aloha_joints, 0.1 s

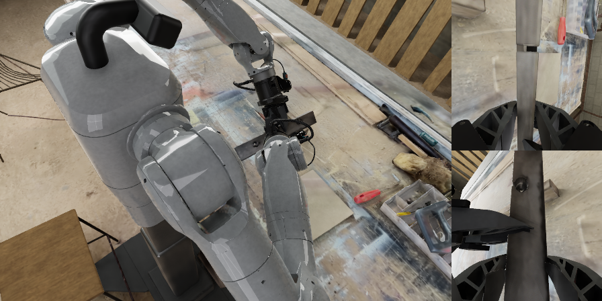R joints -82 -41 48 -126 109 10 -40, 370 -20 122, 55 57 -62, -6 -71 -70, 43. L joints -15 -62 52 -87 -162 32 -9, 409 -12 123, -6 -70 -71, -5 -71 71, 17. Camera -105 -416 840, 36 49 -79, 81 -59 1
[-0.257, -1.085, 0.908, -1.526, -2.820, 0.559, -0.150, 0.22, -1.432, -0.721, 0.839, -2.204, 1.909, 0.180, -0.706, 0.55]

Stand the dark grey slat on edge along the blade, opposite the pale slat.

[-0.257, -1.086, 0.907, -1.526, -2.820, 0.559, -0.150, 0.00, -1.432, -0.721, 0.839, -2.204, 1.909, 0.180, -0.706, 0.05]
